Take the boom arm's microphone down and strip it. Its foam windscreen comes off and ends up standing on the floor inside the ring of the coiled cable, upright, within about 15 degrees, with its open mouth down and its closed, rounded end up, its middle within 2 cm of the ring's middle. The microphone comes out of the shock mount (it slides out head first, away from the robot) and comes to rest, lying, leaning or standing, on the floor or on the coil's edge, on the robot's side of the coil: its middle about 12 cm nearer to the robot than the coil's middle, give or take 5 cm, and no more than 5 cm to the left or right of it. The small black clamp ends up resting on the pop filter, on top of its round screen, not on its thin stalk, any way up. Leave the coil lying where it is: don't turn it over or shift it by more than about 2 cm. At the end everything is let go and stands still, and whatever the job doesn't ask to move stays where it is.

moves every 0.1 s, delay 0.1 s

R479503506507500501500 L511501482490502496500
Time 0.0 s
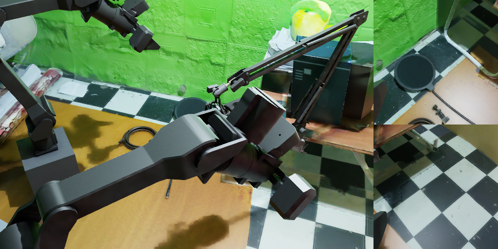C540 R545624367566564538549501413086 L476627497565568535547501412086

R459507513513499503500 L522502464481504492500
R446509517518499504500 L530503451474506488500
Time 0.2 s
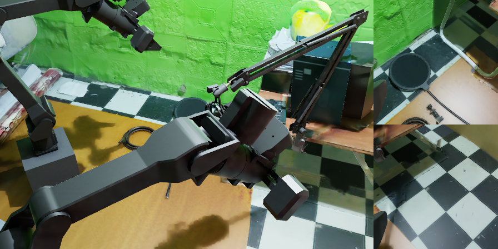C540 R537625369565562543549509413086 L480628491568568526545488412086

R443509518519499504500 L533503448471506487500
R441510520520499504500 L534503446470506488500
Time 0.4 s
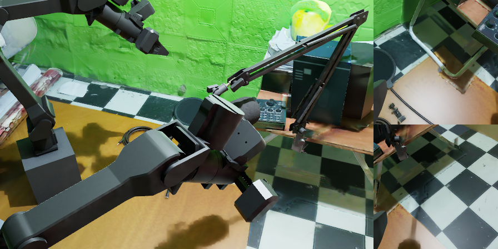C540 R525627373563558552550522416086 L486629481575565511540467415086

R441510522521498504500 L534503445470507488500
R446512528521496506492 L533503446471507488500
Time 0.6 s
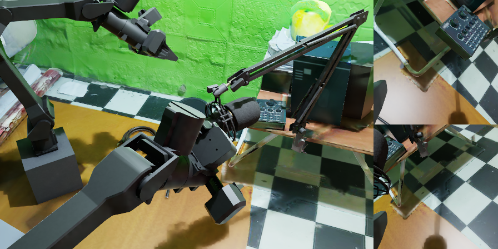C540 R513629378561552560550534420086 L493629470580559495534447422086

R452512534521494507492 L532503447471506488500
R460513539519493508486 L532502447471506487500
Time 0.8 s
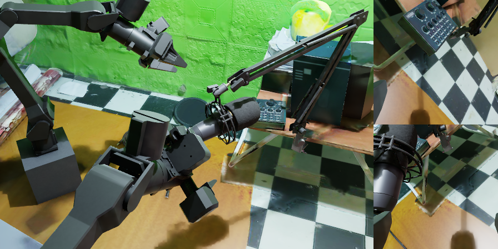C540 R503632384556545570551548428075 L500630459585550482526430433086

R463514542518492508490 L532503446470506487500
R474511532514494506492 L531502448471506488500
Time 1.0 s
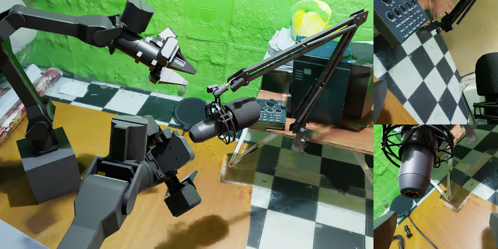C540 R498634390552540576551556435064 L505631451587540473520419444086

R482507522510495504505 L530501452473506489500
R493503510504498502500 L522501464480505492500
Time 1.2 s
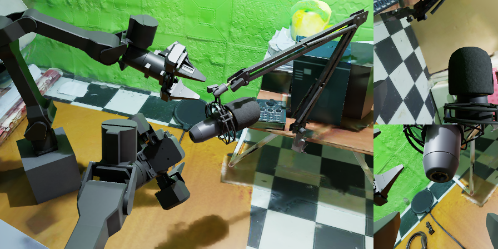C540 R493636397546534582551565444060 L513631439589523462509407465086

R497501504 L514500474486503494500
L507500488493501497500
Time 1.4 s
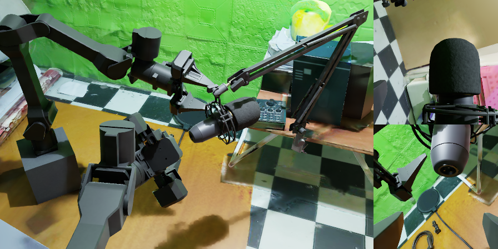C540 R492636398545534582552565445060 L516632433589515458504403475086

L502500495
hold
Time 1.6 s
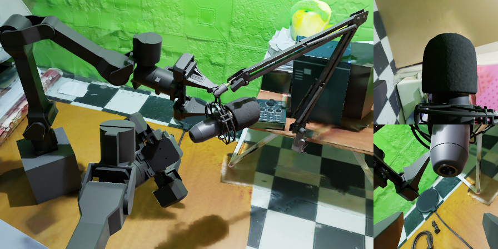C540 R492636398545534582552565444060 L517632432590513457504403477086

hold
hold
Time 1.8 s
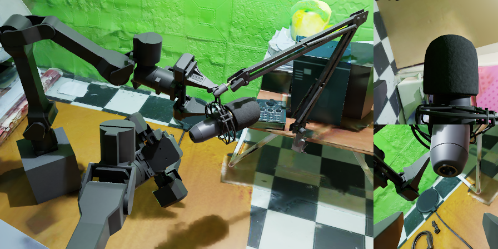C540 R492636398545534582552565445060 L516632432590513457504403477086

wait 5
R511500507500504498500
R522501515500509496500
R528499518500510496500
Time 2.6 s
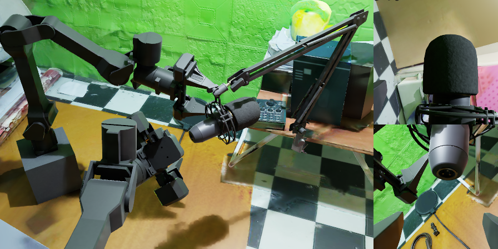C540 R496636401551533580550564442060 L516632432589513457504403477086

R528497517500508496500
R522497513500505498500
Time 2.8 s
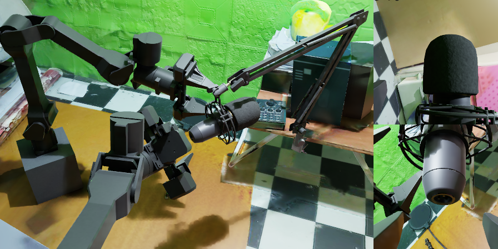C540 R500636404555532577548563439060 L516632432589513457504403477086

R516497509500503499500
R507498505
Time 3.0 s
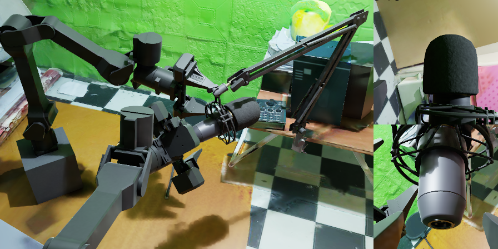C540 R505636407558531575547563438060 L516632432589513457504403477086

R502500502
R500500500500500500472
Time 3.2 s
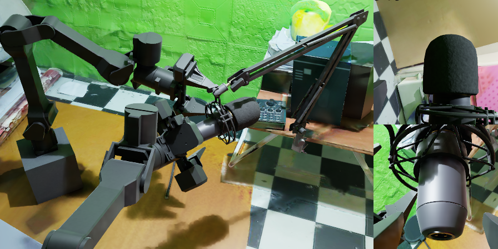C540 R505635407558531575547562437060 L516632432589513457504403477086

R501500500500500500472
R501500501500500500483
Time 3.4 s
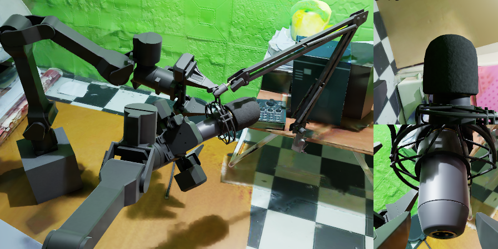C540 R505635407558531575547562437042 L516632432589513457504403477086

R501500500
R507499503
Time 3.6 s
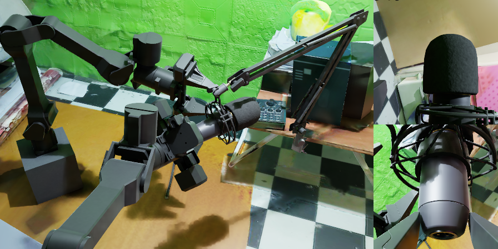C540 R505635407558531575547563437035 L516632432589513457504403477086

R512497506
R515496509
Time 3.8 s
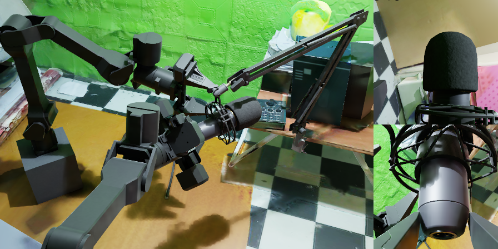C540 R508635408558532575547562437035 L516632432589513457504403477086

R516495510
R512496507
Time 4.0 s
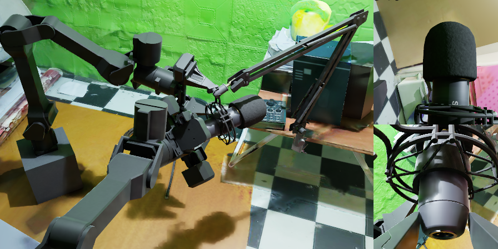C540 R511635410559532574546562437035 L516632432589513457504403477086

R507497504
R502499502
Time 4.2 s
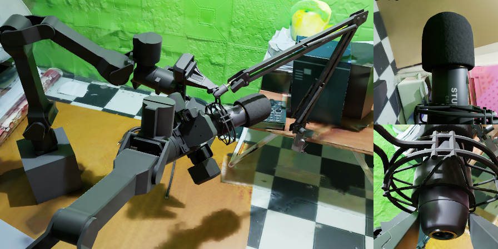C540 R513634411559532575546562437035 L516632432589513457504403477086

R501499501
hold
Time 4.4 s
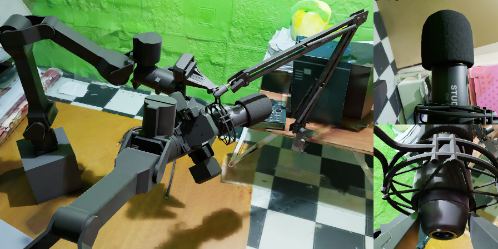C540 R513634411559532574546562437035 L516632432589513457504403477086

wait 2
L514498497
L527496494
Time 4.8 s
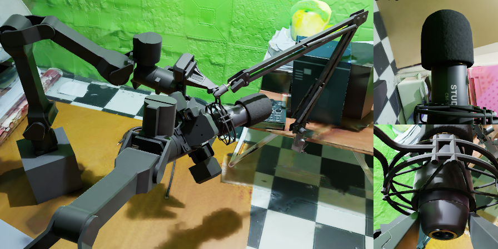C540 R513634411559532574546562437035 L518631432589513457504403477086

L534497490499500501500
L536498489
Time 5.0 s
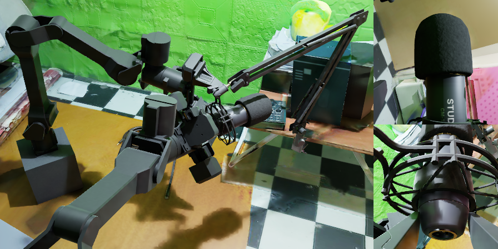C540 R513634411559532574546563437035 L525631430589513457503403477086

L533500488
L530502487
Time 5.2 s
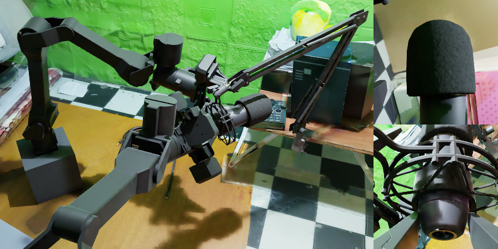C540 R513634411559532574546563437035 L532630428589514457504403477086

L522503490
L515503493
